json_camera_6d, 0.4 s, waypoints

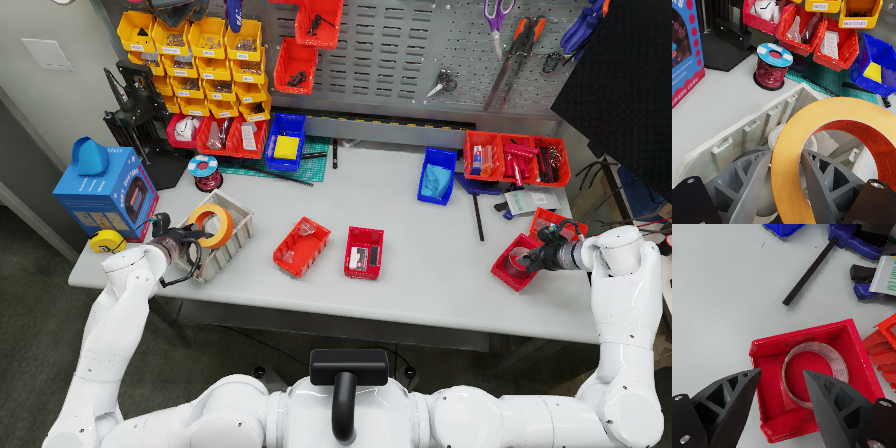R 518 88 1109, -26 11 96, 87 -41 28, 34. L -388 12 1085, 5 -31 95, 95 -27 -14, 22. Camera 1089, 1 -55 -84
{"right": {"position": [0.518, 0.088, 1.109], "rotation": [-0.424, -0.906, -0.013, 0.867, -0.410, 0.282], "gripper": 0.034}, "left": {"position": [-0.388, 0.012, 1.085], "rotation": [-0.300, -0.911, -0.282, 0.952, -0.270, -0.141], "gripper": 0.022}}

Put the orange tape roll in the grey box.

{"right": {"position": [0.524, 0.089, 1.109], "rotation": [-0.421, -0.907, -0.012, 0.868, -0.407, 0.284], "gripper": 0.034}, "left": {"position": [-0.410, 0.015, 1.083], "rotation": [-0.343, -0.894, -0.289, 0.939, -0.317, -0.133], "gripper": 0.000}}
